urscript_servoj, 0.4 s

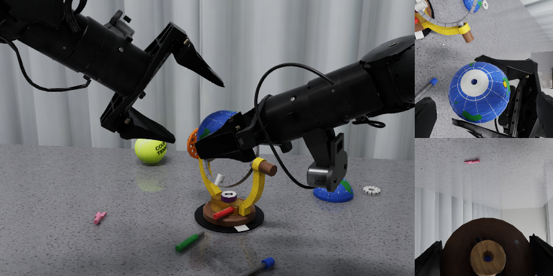R joints 23 78 -63 65 48 102, 288 -26 187, 33 84 -43, -93 36 -1, 73. L joints -35 76 -74 -28 43 -41, 275 17 232, 43 -70 -57, 6 -61 79, 87. Camera -311 -83 391, 94 12 -32, 13 -99 0
servoj([0.4097, 1.3593, -1.0934, 1.1353, 0.8373, 1.7730]) # right
rq_move(68) # right
servoj([-0.6127, 1.3243, -1.2966, -0.4832, 0.7527, -0.7072]) # left
rq_move(34) # left

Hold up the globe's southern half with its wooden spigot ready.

servoj([0.4164, 1.3667, -1.0783, 1.2979, 0.8323, 1.8021]) # right
rq_move(171) # right
rq_move(31) # left
